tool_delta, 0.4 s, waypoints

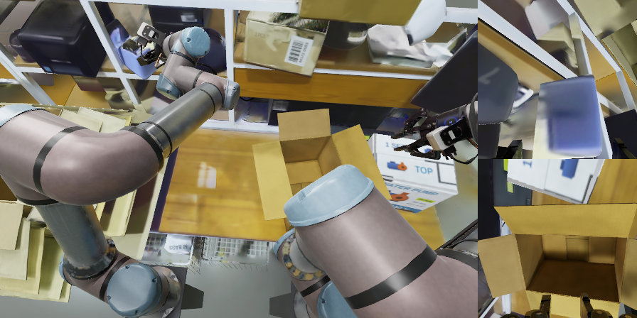R 447 610 394, -44 87 21, 4 25 -97, 31. L -298 632 773, -63 56 54, -68 -7 -73, 87. Camera 1090, 1 87 49, 100 -1 0

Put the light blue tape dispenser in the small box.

R504488491500495489502 L497496505502499500500
